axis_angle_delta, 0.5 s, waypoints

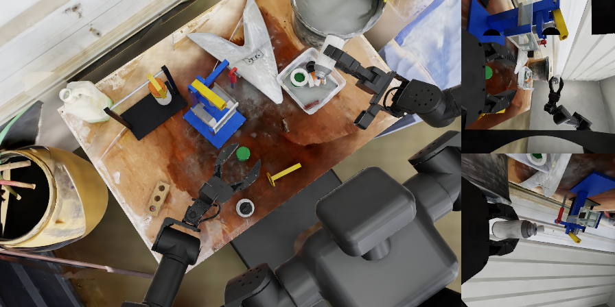R 403 -260 279, 91 41 11, -20 19 96, 50. L 309 56 140, 30 -94 -18, -95 -31 0, 74. Camera 226 175 1210, 10 -7 -99, -57 -82 0

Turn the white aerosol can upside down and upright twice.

right position: -0.2 0.1 -0.2; rotation: -0.91 -0.39 -0.11 27.1; gripper: 0.8
left position: 0.0 0.0 0.0; rotation: 0.73 0.26 -0.63 0.9; gripper: 7.5
